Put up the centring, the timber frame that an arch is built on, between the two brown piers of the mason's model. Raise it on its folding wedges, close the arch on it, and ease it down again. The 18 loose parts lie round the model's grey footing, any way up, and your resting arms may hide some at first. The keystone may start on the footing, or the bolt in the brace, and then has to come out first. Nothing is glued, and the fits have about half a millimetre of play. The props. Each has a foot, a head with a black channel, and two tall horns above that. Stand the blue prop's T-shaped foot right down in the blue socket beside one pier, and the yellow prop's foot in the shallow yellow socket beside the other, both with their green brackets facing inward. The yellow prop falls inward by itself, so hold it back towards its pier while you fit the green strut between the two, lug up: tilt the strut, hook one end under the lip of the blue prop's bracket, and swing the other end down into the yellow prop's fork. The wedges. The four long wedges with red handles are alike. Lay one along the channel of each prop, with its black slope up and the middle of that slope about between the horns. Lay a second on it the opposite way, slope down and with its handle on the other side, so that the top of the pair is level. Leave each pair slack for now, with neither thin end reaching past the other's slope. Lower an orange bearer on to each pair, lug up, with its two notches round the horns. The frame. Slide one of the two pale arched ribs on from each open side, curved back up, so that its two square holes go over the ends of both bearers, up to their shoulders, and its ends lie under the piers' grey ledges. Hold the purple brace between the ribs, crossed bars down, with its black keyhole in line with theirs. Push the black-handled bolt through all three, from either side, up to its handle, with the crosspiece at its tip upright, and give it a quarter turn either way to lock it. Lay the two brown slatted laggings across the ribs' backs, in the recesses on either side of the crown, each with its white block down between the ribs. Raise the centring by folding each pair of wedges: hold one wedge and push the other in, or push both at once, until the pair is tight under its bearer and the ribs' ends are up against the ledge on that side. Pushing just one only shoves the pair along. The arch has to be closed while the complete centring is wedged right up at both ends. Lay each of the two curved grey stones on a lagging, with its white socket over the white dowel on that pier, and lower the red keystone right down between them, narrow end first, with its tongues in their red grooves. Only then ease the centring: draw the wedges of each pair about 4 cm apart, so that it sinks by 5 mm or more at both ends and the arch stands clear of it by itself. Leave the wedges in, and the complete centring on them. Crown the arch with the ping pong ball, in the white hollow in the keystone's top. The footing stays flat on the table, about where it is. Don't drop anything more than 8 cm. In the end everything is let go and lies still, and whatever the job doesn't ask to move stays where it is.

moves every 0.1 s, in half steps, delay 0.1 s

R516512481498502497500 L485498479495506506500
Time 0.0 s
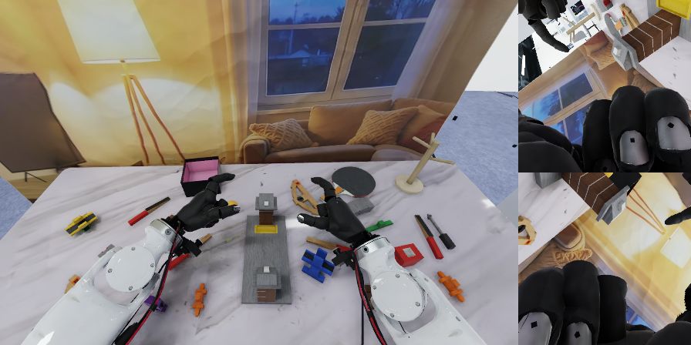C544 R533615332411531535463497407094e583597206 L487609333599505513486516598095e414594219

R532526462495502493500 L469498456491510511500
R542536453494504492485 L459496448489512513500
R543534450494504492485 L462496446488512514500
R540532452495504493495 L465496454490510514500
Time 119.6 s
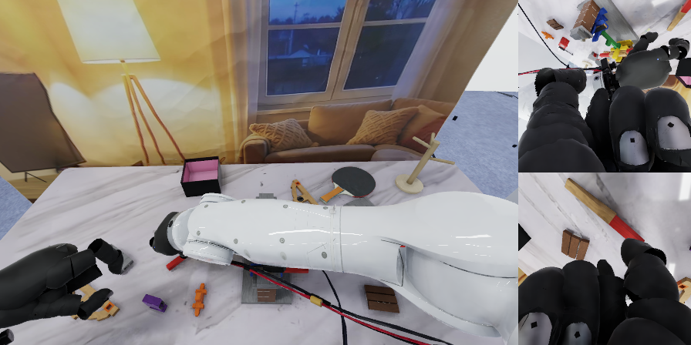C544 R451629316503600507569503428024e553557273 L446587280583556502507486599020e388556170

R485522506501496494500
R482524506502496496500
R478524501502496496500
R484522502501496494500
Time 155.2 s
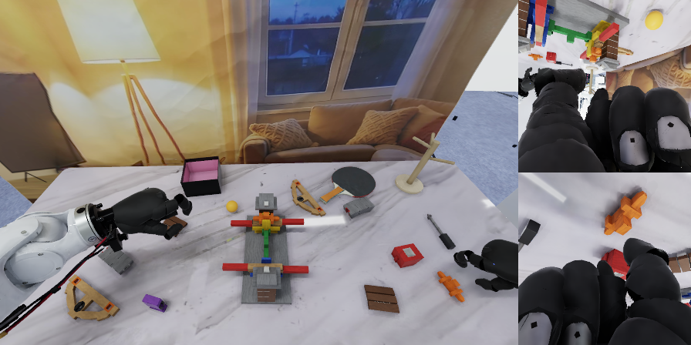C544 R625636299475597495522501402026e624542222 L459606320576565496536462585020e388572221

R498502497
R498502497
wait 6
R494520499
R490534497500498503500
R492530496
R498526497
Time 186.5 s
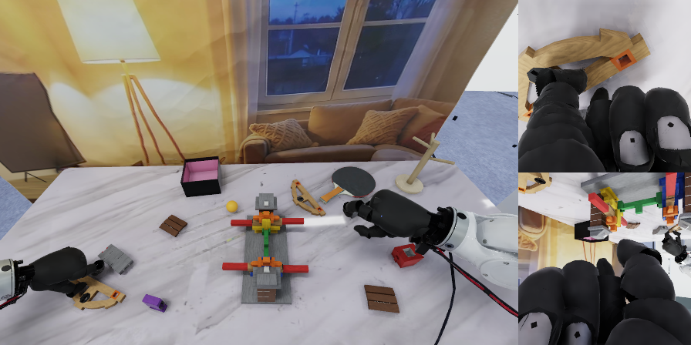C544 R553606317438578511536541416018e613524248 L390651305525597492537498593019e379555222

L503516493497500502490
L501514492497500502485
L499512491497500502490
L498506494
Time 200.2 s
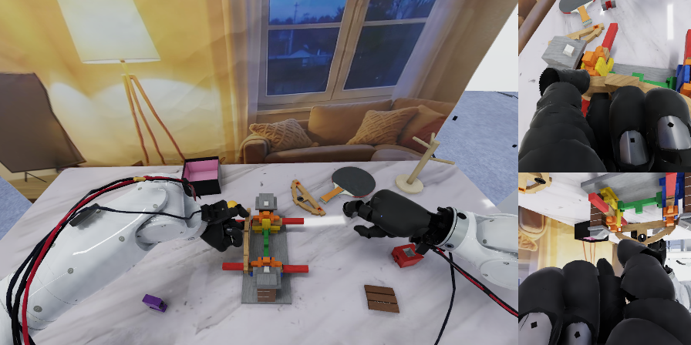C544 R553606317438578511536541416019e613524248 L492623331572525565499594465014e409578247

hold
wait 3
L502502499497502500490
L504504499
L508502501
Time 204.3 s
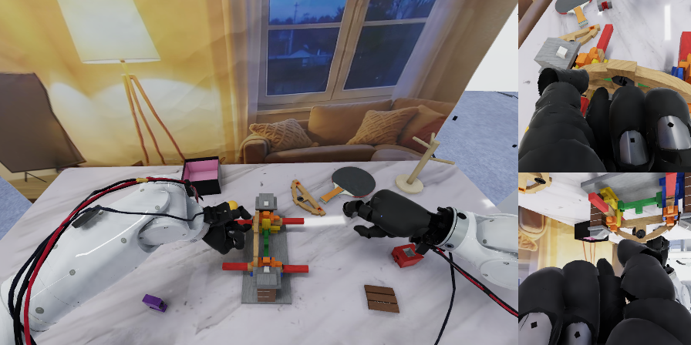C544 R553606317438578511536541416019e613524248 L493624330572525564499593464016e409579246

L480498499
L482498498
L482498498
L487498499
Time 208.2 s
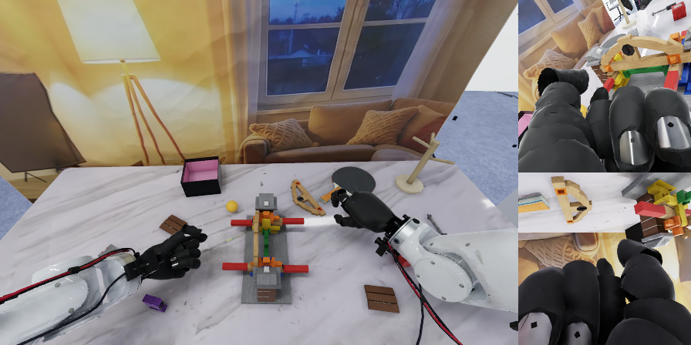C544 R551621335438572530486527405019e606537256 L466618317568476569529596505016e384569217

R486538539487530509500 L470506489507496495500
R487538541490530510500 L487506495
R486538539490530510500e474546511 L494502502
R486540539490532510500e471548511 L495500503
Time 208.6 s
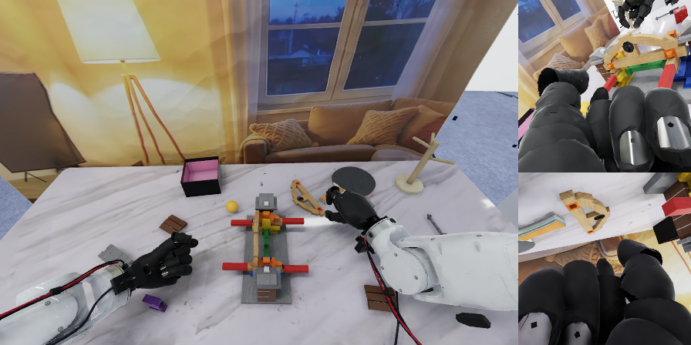C544 R550629344441571538462517409019e601544260 L462619315566471569532594510016e383568213

R487538541490532510500 L497500502
R486536539491528509500 L497498502
R490520524493518505500 L497498502
R492518520495514503500 L497498502
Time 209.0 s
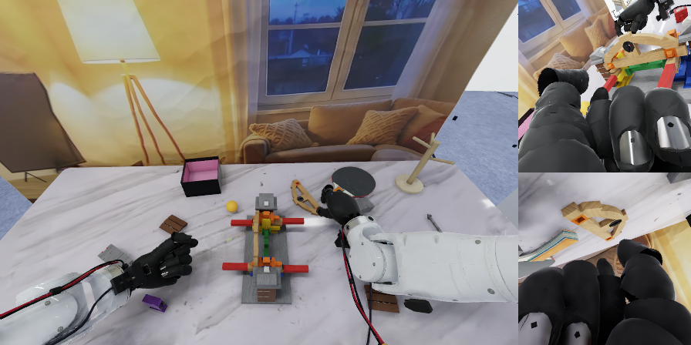C544 R548636352445570545443508418019e594552262 L461619315566471569531594510016e383568213

R496518522496516505500 L497500502
R492520520496514505500 L497500502
R494516516495512503500
R497508510497506502500
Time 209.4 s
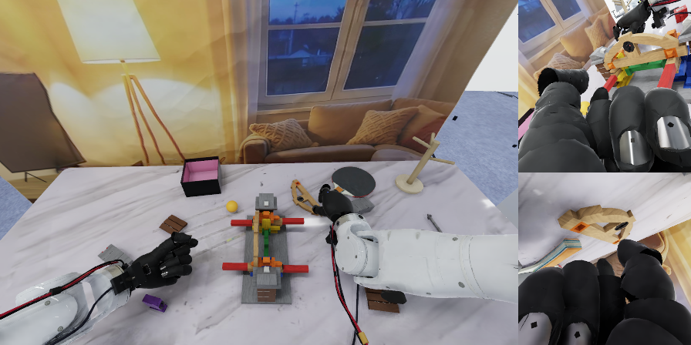C544 R547640356448570549434503425019e590556264 L461619315566471569531594510016e383568213

R496506508498502501500
R496510508
R491512509500504500500
R493512510
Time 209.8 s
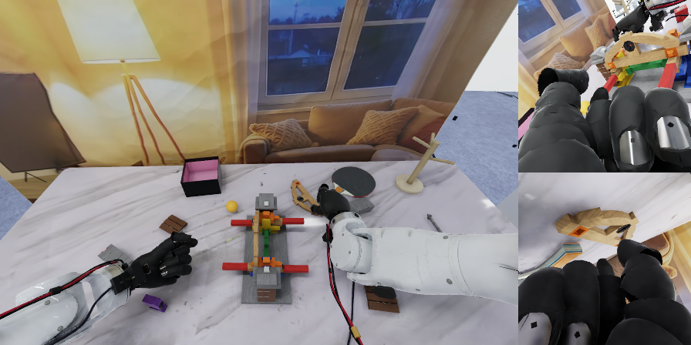C544 R546641358449571549432502426019e587557264 L461619315566471569531594510016e383568213

R493510510498502501500
R497506507
hold
hold
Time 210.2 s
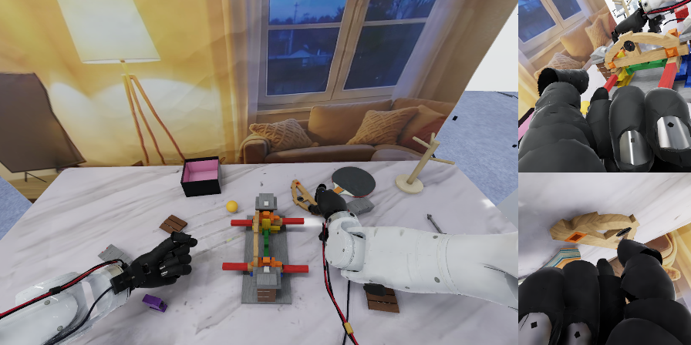C544 R545643359449571549431501427019e584559265 L461619315566471569531594510016e383568213

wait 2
R490514510
R482526516
R484522512
R490520510
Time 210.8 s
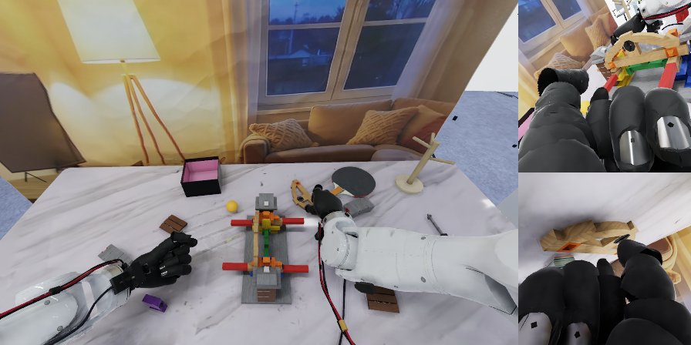C544 R542647361449571549431501427019e580563265 L461619315566471569531594510016e383568213

R492518513
R490516510
R491512509
R493510507
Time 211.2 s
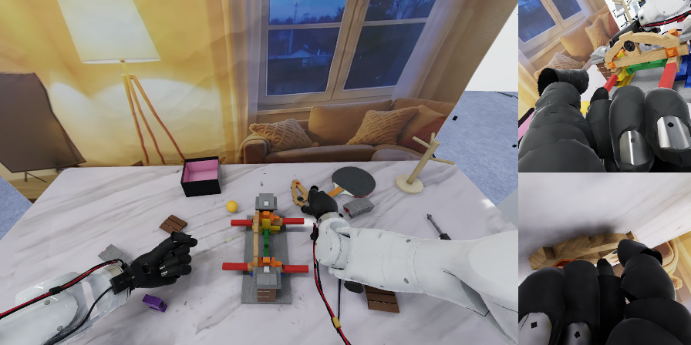C544 R541650363449571549431501427019e575566265 L461619315566471569531594510016e383568213

R493510507
R493512507
R493512507
R495508503
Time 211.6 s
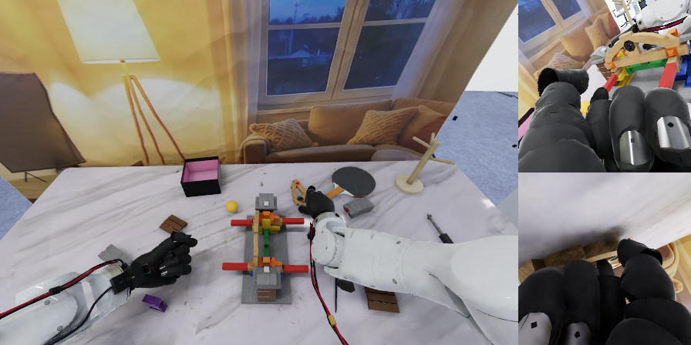C544 R539651365449571549431501427019e572568265 L461619315566471569531594510016e383568213

R500502500
hold
R500498500498500501489
R500498500498500501489
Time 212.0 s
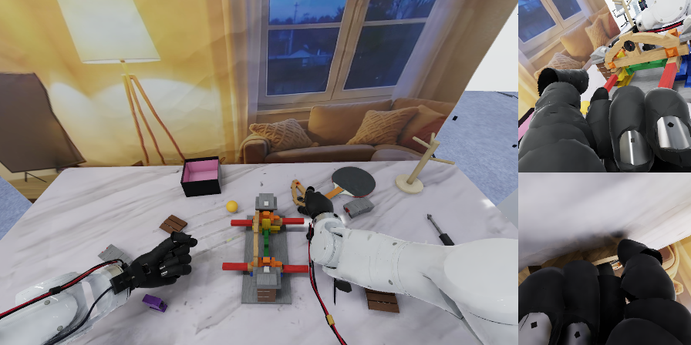C544 R539652365449571549431501427017e571569265 L461619315566471569531594510016e383568213

R501496502500500500489
R501498502500500500491
R501498502500500500491
R501498502502500499491
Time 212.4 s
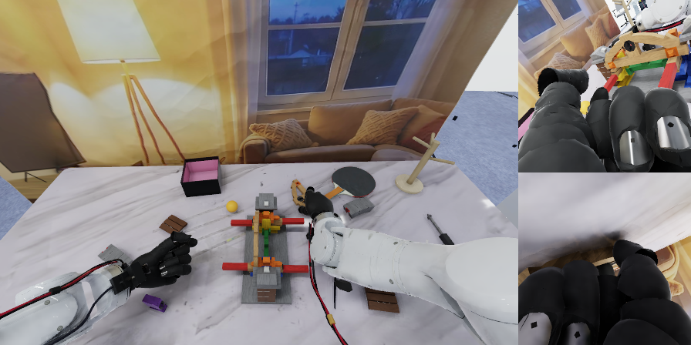C544 R539652365449571549431500427013e571568265 L461619315566471569531594510016e383567213

hold
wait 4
Le489478520
Le481456538
Le482448547
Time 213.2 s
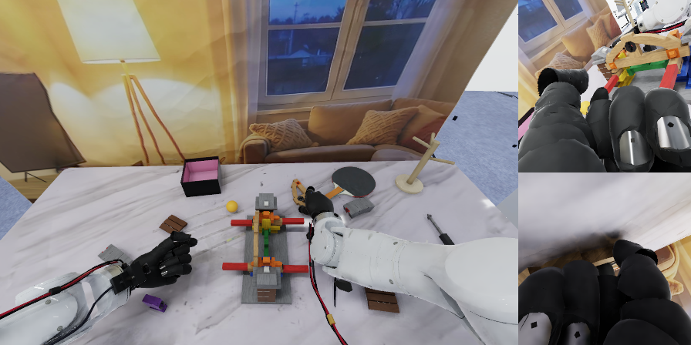C544 R539652365449571549431501427013e571569265 L461618315565471570532594510016e382565216

Le486448549
Le490448551
Le494450551
hold
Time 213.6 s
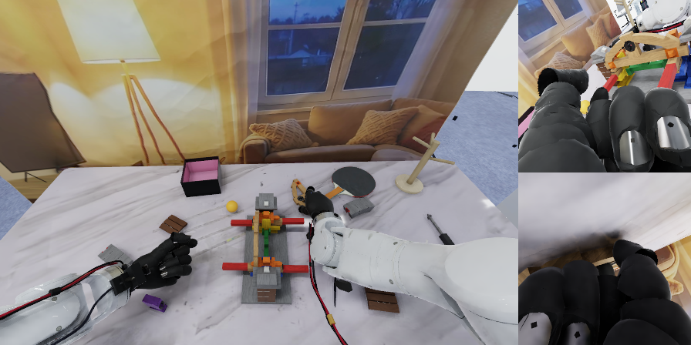C544 R539652365449571549431501427013e571569265 L461619315565471570532594509016e380555225

L500496503
hold
hold
hold
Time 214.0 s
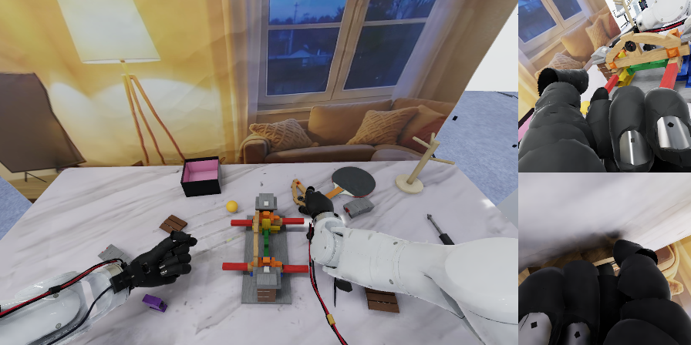C544 R539652365449571549431501427013e573567265 L461618315566471570531594510016e380553228

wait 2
R500474497500498500491 L520490493507488503500
R500448493502496499492 L537480486512476504500
R501432484508488497492 L553480475512478499500
R499432471510480497492 L550484477509480499500
R502446469508482497492 L542488483507484500500
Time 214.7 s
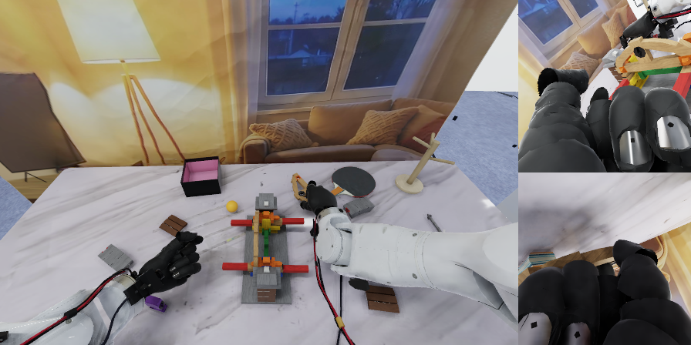C544 R539642363447570548436505423013e580560266 L466615314554466577526594523017e381555229

R497446468509482496492 L542484483509482499500
R489440464513478494492 L542482483510478500500
R492450469508480494492 L542486483507484500500
R490452468508480494492e540468487 L542486483509484499500
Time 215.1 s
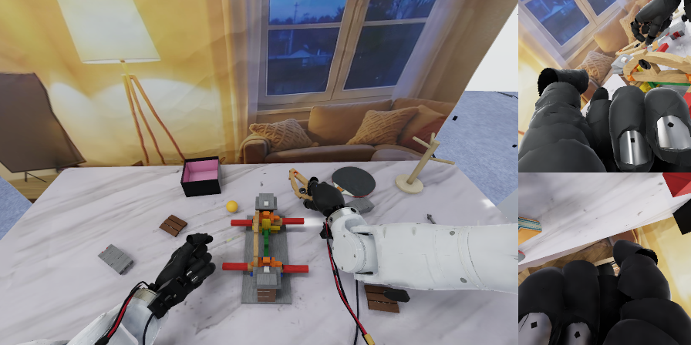C544 R538631356443569546448514416013e590552265 L473611312543461582520592533017e385562232

R482446464513478494492e540468484 L541484485510480500500
R486456470509484496492 L542488483506486498500
R481454469509482496492 L540486484508484497505e542558497
R475448464511478495492 L541484485510478500505e555574488
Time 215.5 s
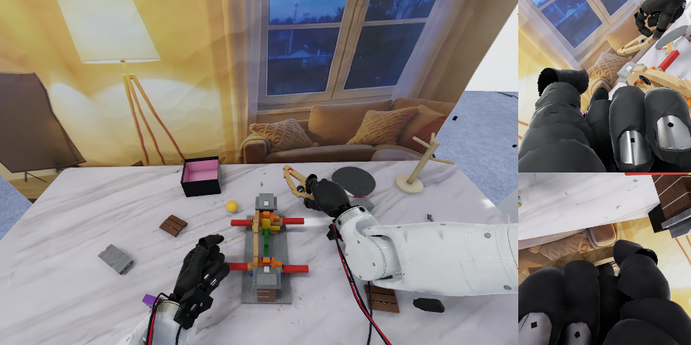C544 R535621349440568543462523410013e596545263 L479608310532455583514589543017e393570237

R479456471509482496492 L534492486506480498500
R476456470509482496492 L534490488506482498500
R471452462511478495492 L536484489510478500500
R475458471509482496492 L536486489506482498500e563566458
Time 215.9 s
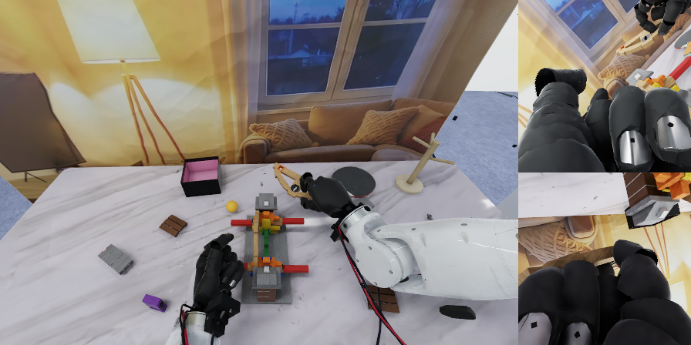C544 R528611341436567538480533408013e600538261 L487603307518447583505585553020e405583234

R475460471511482495492 L530488501503486498500e554558452
R465454464513476494492 L518486512504484499500
R471460469509482496492 L516484513503488500500
R468462472509482496492e512482489 L510486515e529522475
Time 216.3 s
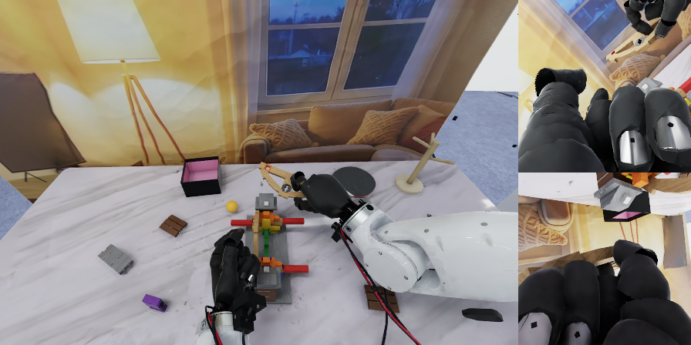C544 R523604336434567534493540409013e602533260 L491600308511445583500583555020e414592230

R458460466510478493492e510482490 L506486518e518518470
R463462472509482496492 L499492516
R459462473511482495492 L499494508
R456468470511482495492 L501498502e512514469
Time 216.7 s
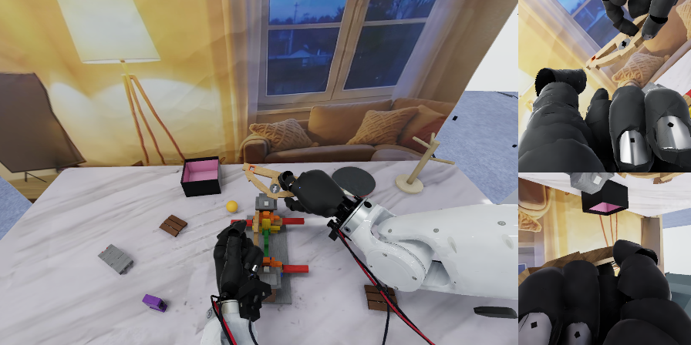C544 R516597330433568530507546412013e603530259 L492598311510445583499583555020e418595226

R456468472509482496492 Le515518460
R464478477507486495492 L499504498
R470482482505490497492
R474486484503492498492 Le510508476
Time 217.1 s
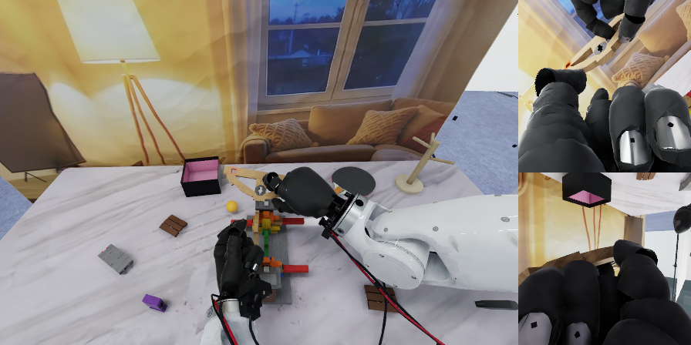C544 R508592325432568527519551416013e602526260 L492598311510445583499583555020e419596222

R479490488503492498492 Le512510472
R487494492 L499504498
R490494493500496500492
R487494492502496499492
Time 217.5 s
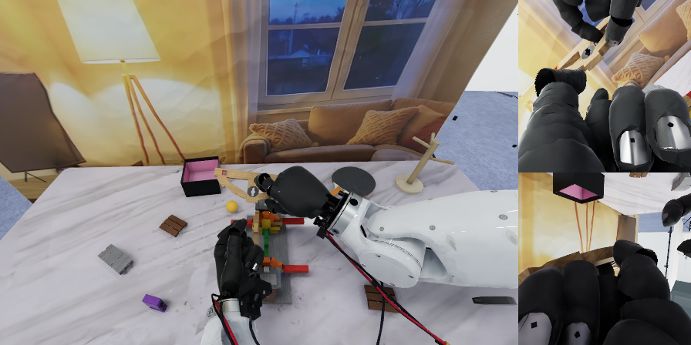C544 R504590323432569525523553418013e600525261 L492598311510445583499583555020e421598218

R484494492503496500492 Le509506481
R486494490503496500492 Le509506479
R486494490502496499492 L497502500
R489494495
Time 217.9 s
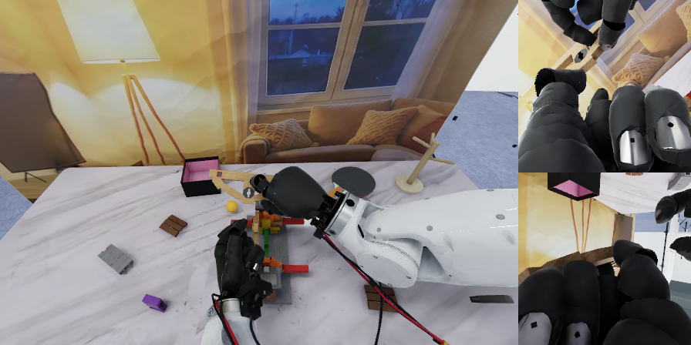C544 R502589321432569525526554420013e600525262 L492598312510445583499583555020e422598216

R493496497
R496496498
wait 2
L503490515502500499500
L504480529
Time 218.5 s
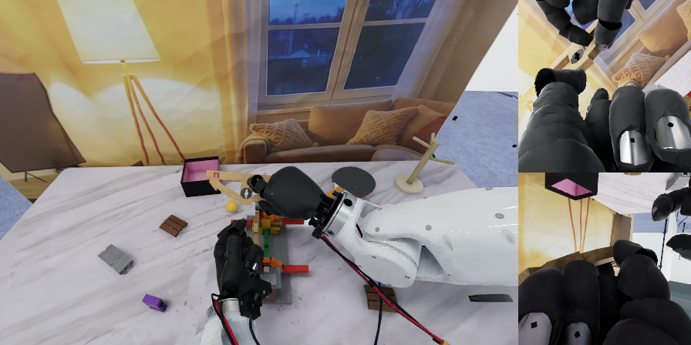C544 R501589321432569524526554420013e599524262 L493597312510445583500583555020e422598217

L503476535
L502478530502500499500
L503484525
L502486520
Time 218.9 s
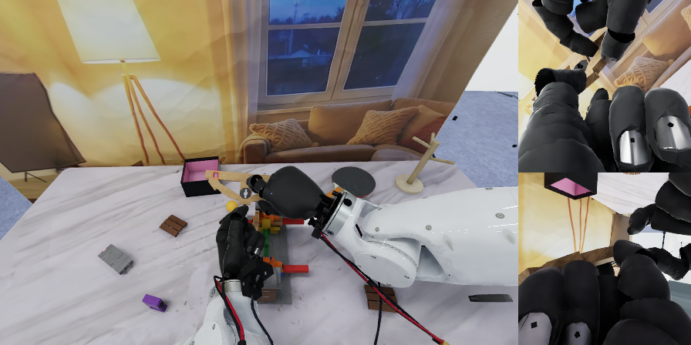C544 R501589321432569524526554420013e599524262 L493593318510444582500583556020e424598220

L500488517
L500490514e509504499
L500496510500500500489e508504494
L500502503500500500489
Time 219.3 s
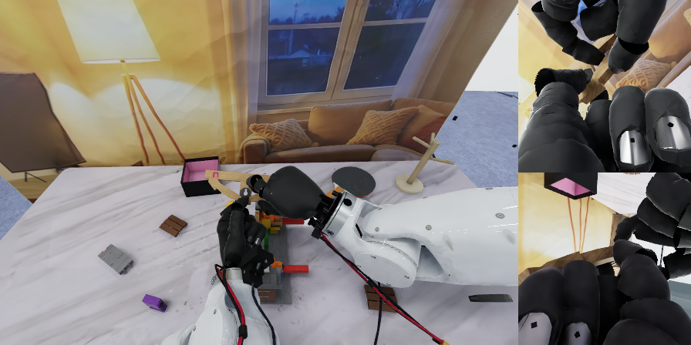C544 R501588321432569524526554420013e599524262 L494591321510444582500583556019e425598222

hold
hold
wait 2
L500502500500500500495
L500500500500500500495
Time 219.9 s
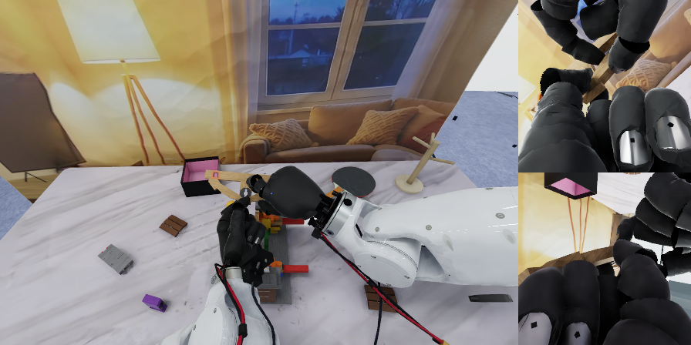C544 R501589321432569524526554420013e599524262 L494591321510444582500582557009e425599221

hold
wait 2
L500500500500500500495
L500500500500500500495
L500500500500500500495
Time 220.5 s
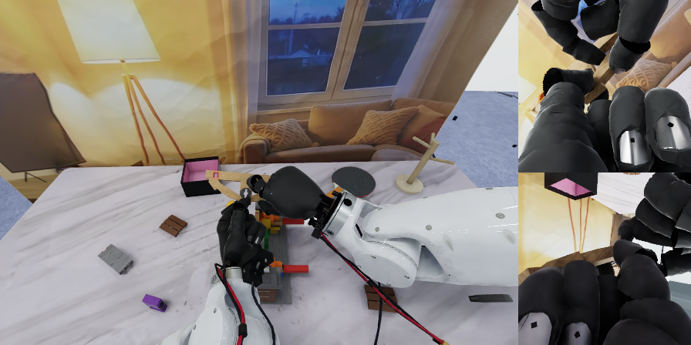C544 R501589321432569524526554420013e599524262 L493591321510444582500582557009e425599221

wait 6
R500500500500498500514
R500500500500498500505
hold
hold
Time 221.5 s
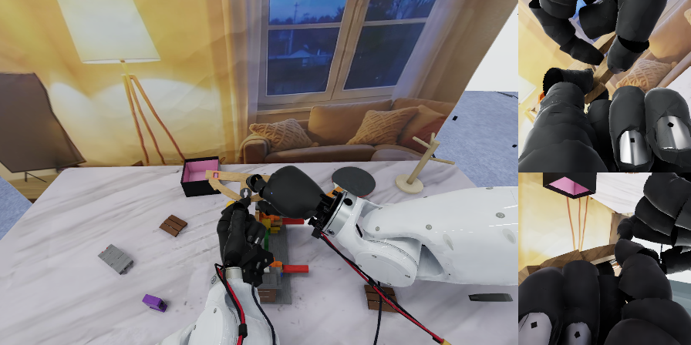C544 R501588321431569524527554420015e599524262 L494591321510444582500583556009e425599221

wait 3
R501502502500502500507
R503502500500502500507
hold
hold
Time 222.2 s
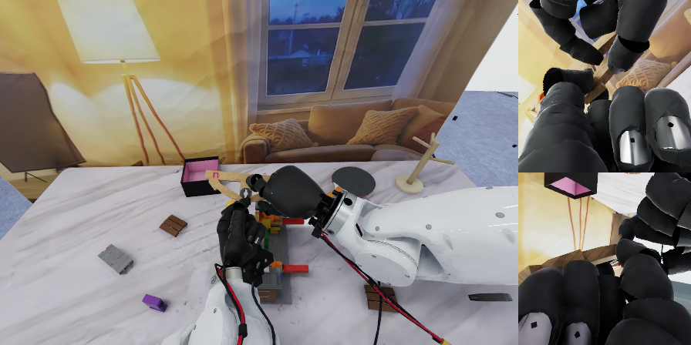C544 R501588321432569524526554420017e600524262 L493591321510444582500583556009e425599221

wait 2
R503494493
R506486491
R511478487
R514474485
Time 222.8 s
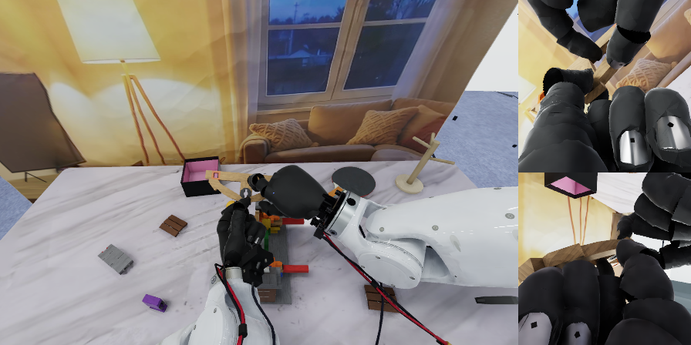C544 R502586319432569524526554420017e602522260 L494591321510444582500583556009e425599221

R516466481
R518458477
R511470485
R504488495
